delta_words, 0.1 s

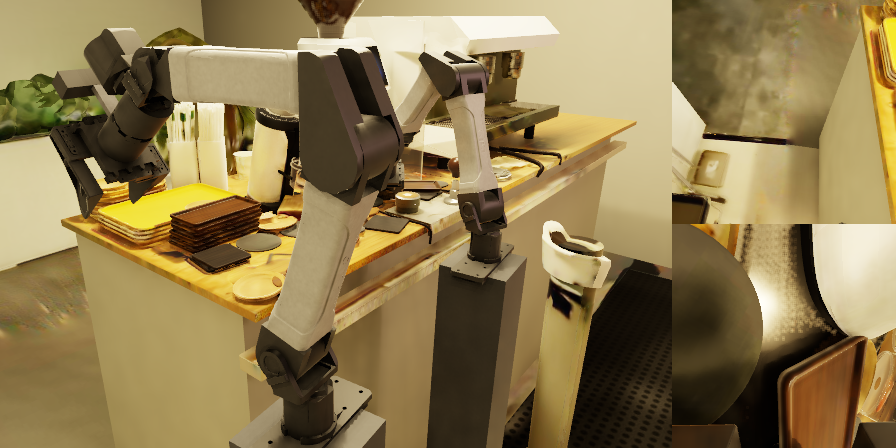R 177 452 1464, 3 75 66, 3 -66 75, 19. L -320 248 735, -63 64 44, 56 0 83, 74. Camera 481, 0 36 93, 100 0 0

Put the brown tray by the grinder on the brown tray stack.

R left 4 up 29 away 2 tipaway 14 close 19 L right 0
